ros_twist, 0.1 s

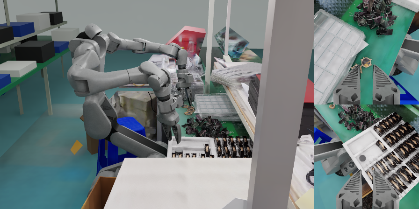R 468 -374 132, 18 25 -95, 82 -58 0, 41. L 518 302 65, 15 -21 -97, -83 -56 -1, 49. Camera 527 -1768 816, -9 93 -34, 99 10 0

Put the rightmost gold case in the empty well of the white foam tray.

right_twist: {linear: {x: 0.001, y: -0.003, z: -0.001}, angular: {x: 0.00, y: 0.00, z: 0.00}}
right_gripper: {position: 0.043}
left_twist: {linear: {x: 0.023, y: -0.017, z: -0.075}, angular: {x: 0.00, y: 0.00, z: 0.00}}
left_gripper: {position: 0.050}
